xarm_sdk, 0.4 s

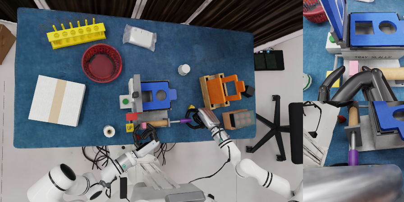R 319 -144 66, -17 75 -63, 98 8 -17, 19, tips -10 99 115, -28 116 144, -26 72 85, -38 80 64, -56 81 57. L 300 71 98, 70 6 -71, 9 -100 -1, 32, tips 24 95 113, 48 126 137, 41 79 83, 54 82 67, 68 86 54. Camera 348 258 949, 6 -25 -97, 0 -97 25
right.set_servo_cartesian([318.5, -144.4, 66.0, -165.1, -48.9, 83.5])
right.set_gripper_position(167)
right.move_thumb(-9.5, 99.1, 115.0)
right.move_index(-28.4, 115.6, 144.0)
right.move_middle(-25.9, 71.6, 85.4)
right.move_ring(-37.6, 79.9, 64.4)
right.move_little(-55.8, 81.0, 57.0)
left.set_servo_cartesian([299.6, 70.9, 97.7, -179.5, -44.6, 4.6])
left.set_gripper_position(274)
left.move_thumb(23.8, 94.7, 113.2)
left.move_index(48.0, 126.4, 137.0)
left.move_middle(40.6, 79.1, 83.0)
left.move_ring(53.7, 81.6, 66.8)
left.move_little(68.0, 85.5, 54.2)

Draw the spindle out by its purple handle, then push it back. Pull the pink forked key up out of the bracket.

right.set_gripper_position(0)
right.move_thumb(-9.6, 99.0, 115.1)
right.move_index(-28.4, 115.5, 144.0)
left.set_servo_cartesian([287.7, 59.1, 132.6, -167.5, -43.5, -12.3])
left.set_gripper_position(341)
left.move_thumb(23.4, 95.2, 112.3)
left.move_index(48.0, 126.2, 136.9)
left.move_middle(40.5, 79.1, 83.0)
left.move_little(68.0, 85.5, 54.3)
